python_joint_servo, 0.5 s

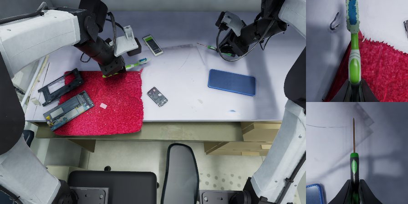R joints -10 133 109 -57 -34 -74, 489 -225 62, 22 53 -82, 92 -40 -2, 10. L joints -10 111 79 -44 17 51, 398 111 67, 18 -33 -93, -89 -45 -1, 11. Camera 55 -3 569, 41 2 -91, 2 -100 -1
right.servo_j([-0.182, 2.330, 1.902, -1.002, -0.592, -1.290])
right.gripper.move(0.010)
left.servo_j([-0.171, 1.939, 1.385, -0.770, 0.300, 0.894])
left.gripper.move(0.011)

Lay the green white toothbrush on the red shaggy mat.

right.gripper.move(0.000)
left.servo_j([0.012, 2.104, 1.500, -0.985, 0.432, 1.584])
left.gripper.move(0.000)
